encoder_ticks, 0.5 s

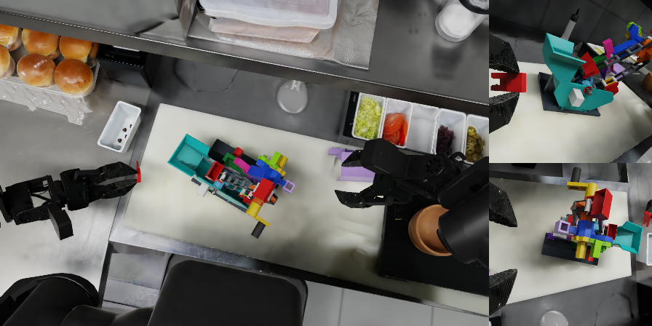R joints -61 -76 58 -133 -41 50 51, 365 -170 282, 5 52 -85, 100 -8 1, 55. L joints 45 62 14 -90 -23 -54 -5, 289 307 138, 51 -74 -43, -65 0 -76, 25. Camera 153 -9 1110, 23 6 -97, 23 -97 0
1353,1188,2713,533,1577,2615,2631,55,2561,2753,2207,1029,1785,1430,1987,25

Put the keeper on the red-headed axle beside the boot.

1353,1188,2713,533,1577,2615,2631,56,2678,2422,2057,753,1870,1685,2044,12
